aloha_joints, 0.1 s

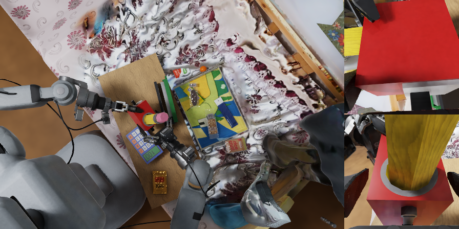R joints -39 51 -9 96 41 -23 -60, 373 59 273, -8 96 -26, 95 0 -30, 93. L joints 92 -35 -26 -126 48 -21 12, 367 96 254, 59 -72 -36, -27 25 -93, 95. Camera 438 -45 1390, 2 5 -100, 78 -63 -1
[1.601, -0.611, -0.448, -2.193, 0.836, -0.363, 0.214, 0.95, -0.677, 0.885, -0.165, 1.681, 0.716, -0.394, -1.039, 0.93]

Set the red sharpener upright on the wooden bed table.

[1.601, -0.611, -0.448, -2.193, 0.836, -0.363, 0.214, 0.55, -0.676, 0.895, -0.174, 1.682, 0.711, -0.395, -1.027, 0.92]
